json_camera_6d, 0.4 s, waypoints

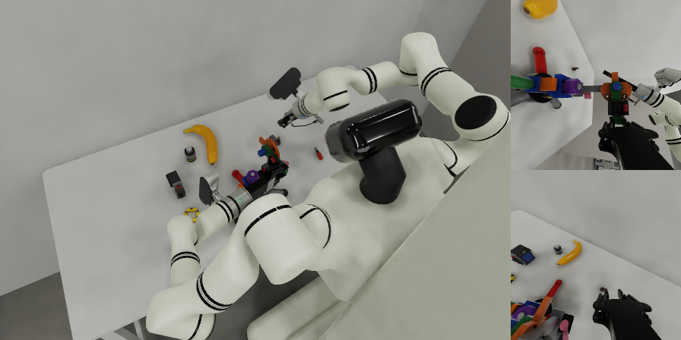R 90 -159 1122, -27 4 96, 66 -72 22, 27. L 71 4 981, 72 -47 52, 13 -64 -76, 22. Camera 1035, 0 -56 -83
{"right": {"position": [0.090, -0.159, 1.122], "rotation": [-0.698, -0.697, -0.165, 0.663, -0.716, 0.219], "gripper": 0.027}, "left": {"position": [0.071, 0.004, 0.981], "rotation": [-0.684, -0.613, 0.397, 0.130, -0.637, -0.759], "gripper": 0.022}}

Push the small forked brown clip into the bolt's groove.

{"right": {"position": [0.091, -0.091, 1.259], "rotation": [-0.342, -0.920, -0.192, 0.888, -0.383, 0.253], "gripper": 0.027}, "left": {"position": [0.071, 0.004, 0.981], "rotation": [-0.683, -0.613, 0.396, 0.132, -0.637, -0.759], "gripper": 0.000}}
